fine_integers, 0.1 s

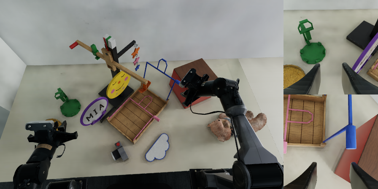R 353 -233 259, 45 26 -85, 71 -68 17, 40. L 226 296 270, 83 1 -56, 0 -100 -1, 24. Camera -3 4 895, 48 -5 -88, -7 -100 2
35336,-23327,25948,-27058,-12252,-8392,3986,22616,29614,26980,-27699,37,-14633,2427

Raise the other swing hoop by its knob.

32090,-22455,24778,-26864,-11937,-8524,4038,22621,29611,26988,-27698,45,-14618,2384
